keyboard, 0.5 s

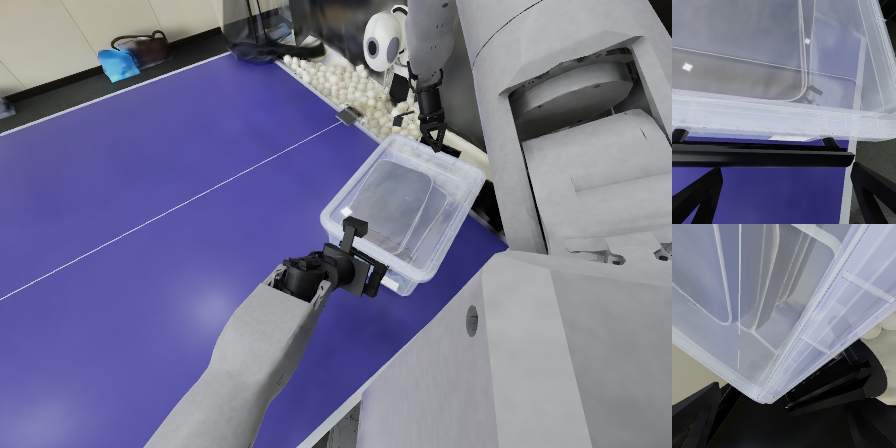R 281 579 647, 28 79 -55, 28 48 83, 90. L 61 594 284, 54 69 47, 80 -26 -54, 90. Base. Head -80 56. Camera 775, 0 84 55, 100 0 0

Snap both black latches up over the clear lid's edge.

R> a9 r10 s11 i1 q1 l1 x1 L> d8 r5 w13 k1 j1 x1
